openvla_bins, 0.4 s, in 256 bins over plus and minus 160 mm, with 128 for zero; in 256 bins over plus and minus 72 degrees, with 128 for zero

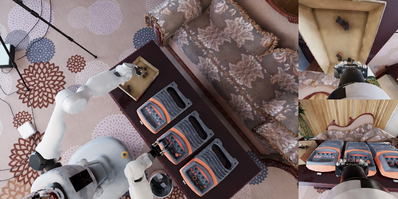R 102 257 1300, 60 -39 70, 65 75 -15, 37. L -59 -217 1500, 30 -22 93, -79 -60 12, 19. Camera 1447, 0 -20 -98

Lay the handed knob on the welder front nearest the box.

107 108 118 130 138 118 99 124 133 111 128 128 128 23
